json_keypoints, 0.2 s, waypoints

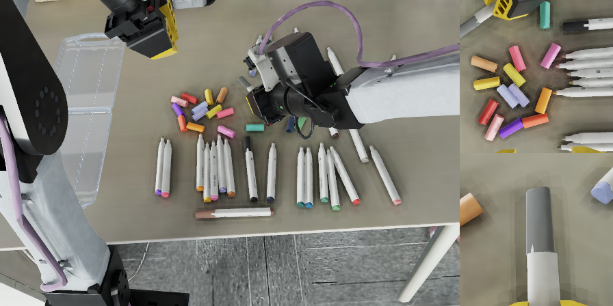R 407 119 24, 57 49 -66, 64 -77 -2, 12. L 341 249 217, 5 -45 -89, -99 -12 0, 22. Camera -79 110 606, 52 8 -85, 8 -100 -4
{"right": {"points": [338.6, 60.9, 103.3, 396.8, 131.4, 24.0, 417.1, 107.0, 23.5]}, "left": {"points": [334.2, 302.6, 324.3, 319.7, 246.0, 217.4, 361.8, 251.2, 217.3]}}

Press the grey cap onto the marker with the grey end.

{"right": {"points": [335.2, 61.9, 93.9, 387.1, 136.5, 12.1, 417.2, 100.8, 12.0]}, "left": {"points": [336.1, 304.8, 322.9, 321.2, 251.8, 214.1, 364.2, 257.4, 214.1]}}
